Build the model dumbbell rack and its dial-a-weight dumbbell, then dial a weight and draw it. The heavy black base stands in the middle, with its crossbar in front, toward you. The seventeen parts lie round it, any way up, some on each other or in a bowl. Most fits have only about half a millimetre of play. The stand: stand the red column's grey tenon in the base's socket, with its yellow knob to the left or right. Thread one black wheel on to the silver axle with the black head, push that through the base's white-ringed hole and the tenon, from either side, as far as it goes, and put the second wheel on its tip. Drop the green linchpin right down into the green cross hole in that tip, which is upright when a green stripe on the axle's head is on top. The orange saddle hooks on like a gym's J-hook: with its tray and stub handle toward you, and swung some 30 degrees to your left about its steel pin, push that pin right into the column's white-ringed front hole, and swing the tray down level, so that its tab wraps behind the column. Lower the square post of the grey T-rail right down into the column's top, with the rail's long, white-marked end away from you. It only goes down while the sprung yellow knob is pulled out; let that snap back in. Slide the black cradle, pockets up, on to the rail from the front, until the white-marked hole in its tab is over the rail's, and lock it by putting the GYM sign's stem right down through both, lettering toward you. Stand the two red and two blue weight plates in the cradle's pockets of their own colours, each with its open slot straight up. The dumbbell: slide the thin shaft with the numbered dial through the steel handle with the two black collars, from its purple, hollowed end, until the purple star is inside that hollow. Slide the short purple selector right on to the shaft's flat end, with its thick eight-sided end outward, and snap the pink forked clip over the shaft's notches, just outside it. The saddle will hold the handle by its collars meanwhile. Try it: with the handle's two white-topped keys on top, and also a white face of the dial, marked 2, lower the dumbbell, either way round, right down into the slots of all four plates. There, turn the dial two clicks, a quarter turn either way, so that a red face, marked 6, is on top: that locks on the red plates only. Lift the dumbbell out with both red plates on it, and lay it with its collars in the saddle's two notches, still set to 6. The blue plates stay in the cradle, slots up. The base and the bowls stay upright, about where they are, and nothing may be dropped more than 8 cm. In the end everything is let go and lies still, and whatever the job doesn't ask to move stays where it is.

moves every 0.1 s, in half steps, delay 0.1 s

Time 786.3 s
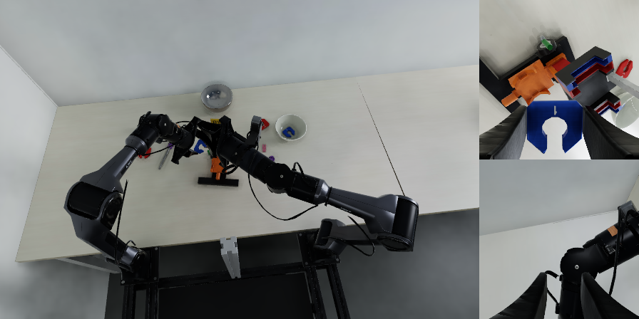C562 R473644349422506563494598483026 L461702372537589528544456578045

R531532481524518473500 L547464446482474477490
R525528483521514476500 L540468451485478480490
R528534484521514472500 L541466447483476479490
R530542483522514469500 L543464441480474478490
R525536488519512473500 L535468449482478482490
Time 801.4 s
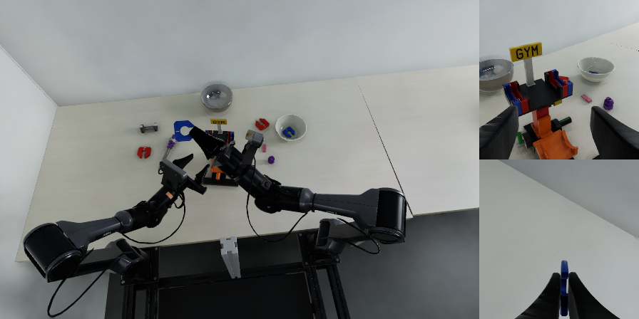C562 R472625337426448544482578560005 L463696354553522581583505444060

R500454468502470510495
R490468476494470500495
R482478488487468490495
R467504514478474477495
R455532533470484465495
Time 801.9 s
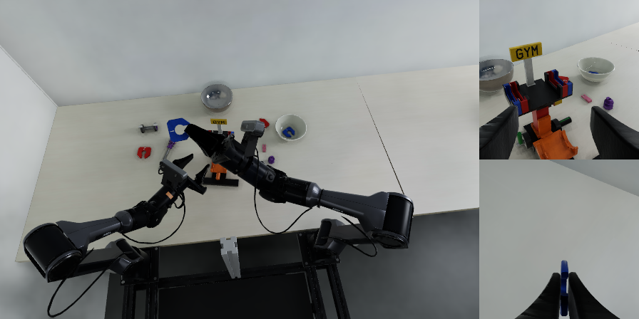C562 R471615332421445529465578553005 L463696354553522581583505444060

R453560548472498458495
R452576557473504455495
R463566548481506465495
R466572549483508464495
R467580550485510463495
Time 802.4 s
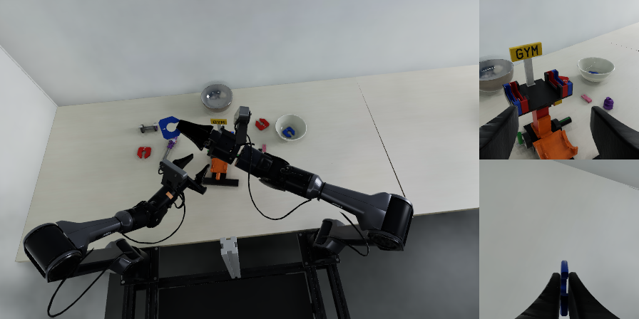C562 R464623339411469533483591539005 L463696354553522581583505444060

R471570546486510467495
R474578547486512465495
R477584550487512462495
R481574544488512466495
R486580545489512463495
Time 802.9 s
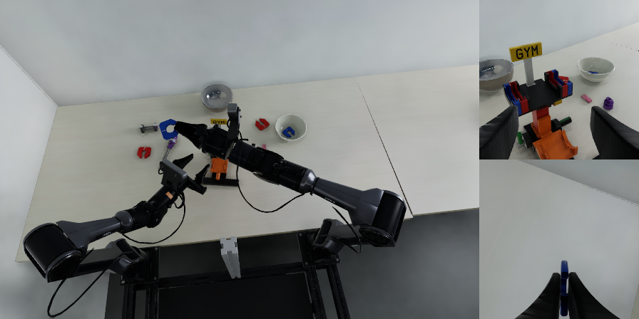C562 R460636347409492541506595532005 L463696354553522581583505444060

R487586548490514461495
R491576542493512466495
R495582545494512464495
R500586548494514459495
R502574542494512466495
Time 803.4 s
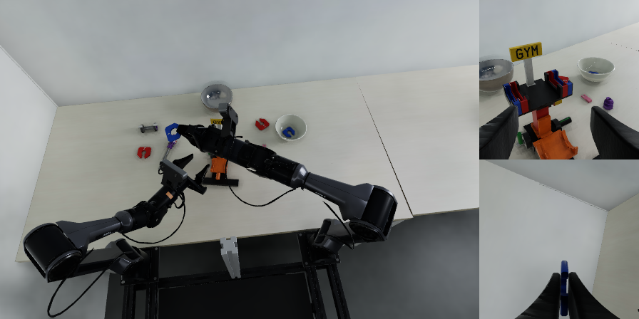C562 R458649354413514547529592526005 L463696354553522581583505444060

R507578544495512461495
R511584547496514458495
R510572539494512466495
R517578541496512463495
R522580547496514458495
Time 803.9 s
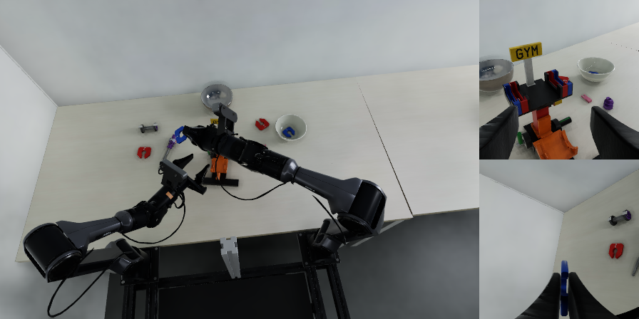C562 R459662361422535552551583521005 L463696354553522581583505444060

R520566539498512464495
R526572541497514462495
R532576545498514458495
R529562538499512466495
R536566541499514461495
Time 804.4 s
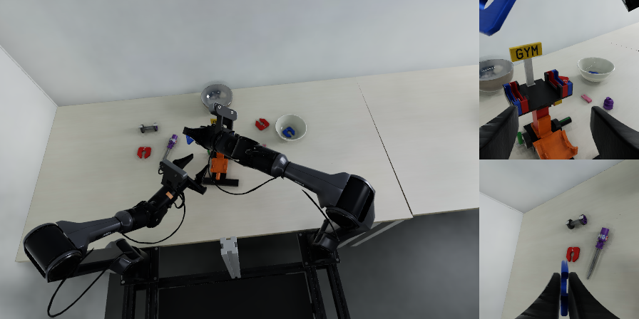C562 R464674368438553558572567515005 L463696354553522581583505444060

R542570543500516457495
R534556536499512466495
R544558538499514461495
R551560544500516457495
R562562550503518449495
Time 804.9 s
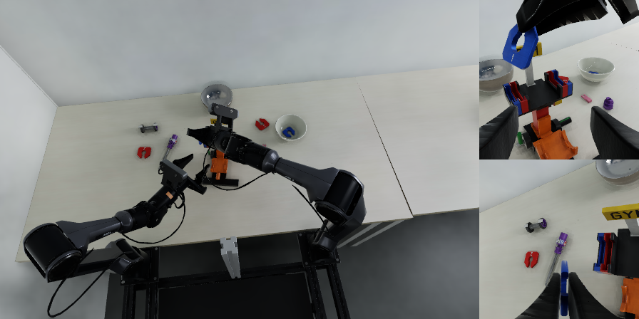C562 R469683373454564561585552511005 L463696354553522581583505444060

R571564551501520445495
R574558548504520446495
R570548545504520451495
R558536535503516460495
R552530531502514467495
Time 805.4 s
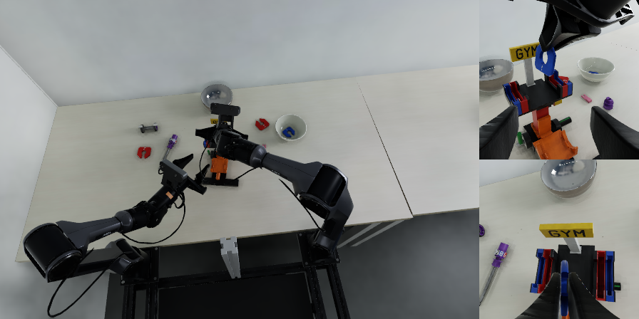C562 R480692382484573567598520501005 L463696354553522581583505444060

R547524526502514469495
R544522523501512471495
R541520520502512473495
R535518518502510478495
R530516516501508482495
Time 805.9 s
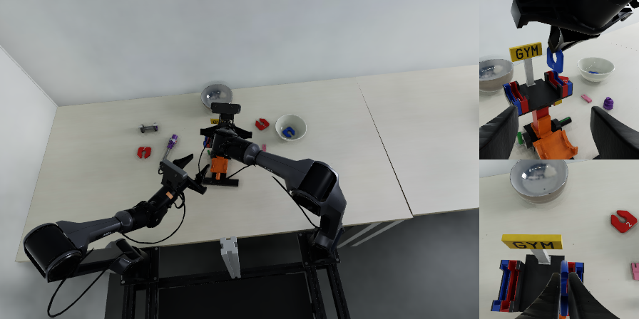C562 R485695386497573568600506497005 L463696354553522581583505444060

R523518510499506487495
R518522506499506492495
R515526505499506492495
R514526503500506494495
R516524502499506492495
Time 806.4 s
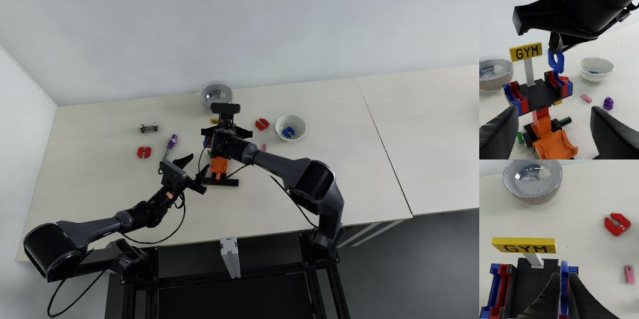C562 R486696387500573569600504496005 L463696354553522581583505444060

R515522500499504492495
R515520500499504492495
R515518500498504494495
R513518501498504494495
R513518499498504494495
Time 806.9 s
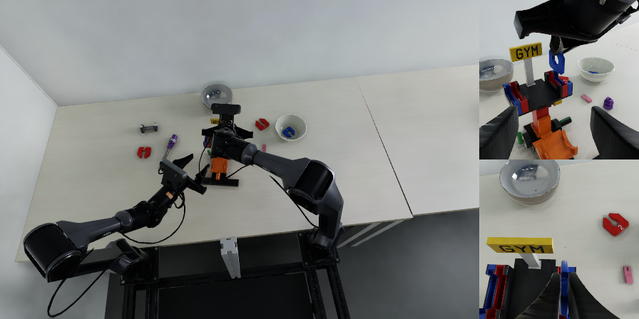C562 R487697387501572569600503496005 L463696354553522581583505444060

R511514500498504494495
R511510500
R507506501
R504502500
R504500500
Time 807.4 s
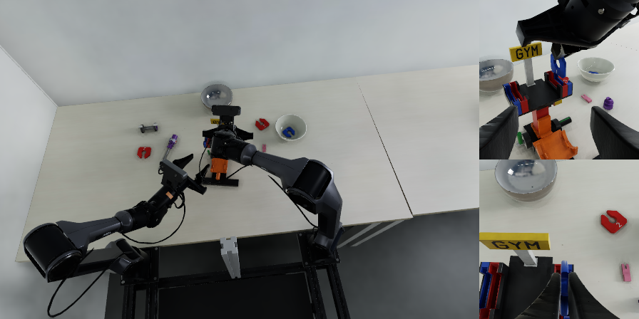C562 R487699387502573568600502495005 L463696354553522581583505444060

hold
hold
hold
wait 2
R501504497502496499495
R504508494503494501495
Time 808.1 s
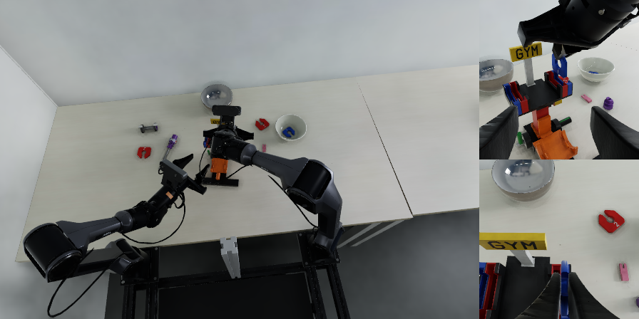C562 R488699387503573568600501494005 L463696354553522581583505444060

R504508494503494501495
R498502496503496503495
R493500499502496506495
R493502499
R492504497
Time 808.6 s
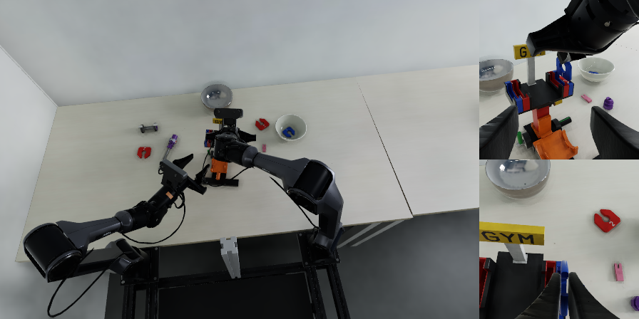C562 R490701386504572569600499495005 L463696354553522581583505444060

R492504497
R492502497
R492502497
R492504497
R492502497
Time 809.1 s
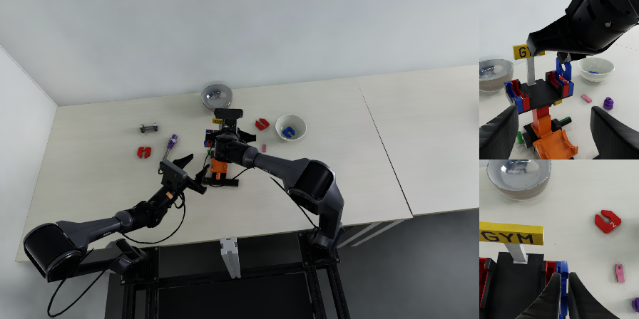C562 R490701386504572569600499496005 L463696354553522581583505444060

R493502499
R495504498
R495504498
R497504497
R497502497
R497502499
R497502499
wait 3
